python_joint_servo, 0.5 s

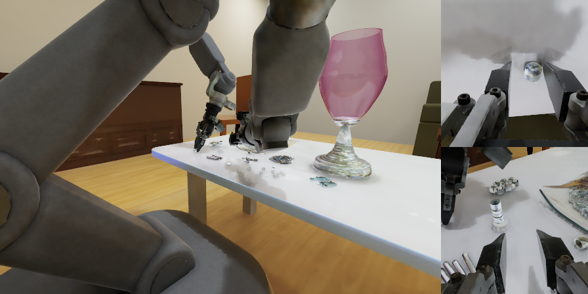R joints -77 65 -7 78 3 22 -18, 267 42 58, 47 81 -34, 87 -50 0, 30. L joints -7 -63 104 -80 -145 39 -38, 222 211 13, -42 11 -90, -26 -97 0, 29. Camera -287 -452 217, 68 70 -23, 72 -70 0
right.servo_j([-1.342, 1.129, -0.126, 1.361, 0.054, 0.393, -0.306])
right.gripper.move(0.030)
left.servo_j([-0.125, -1.106, 1.823, -1.395, -2.525, 0.684, -0.660])
left.gripper.move(0.029)

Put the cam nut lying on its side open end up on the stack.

right.gripper.move(0.029)
left.servo_j([-0.183, -0.934, 1.921, -1.747, -2.253, 0.239, -0.664])
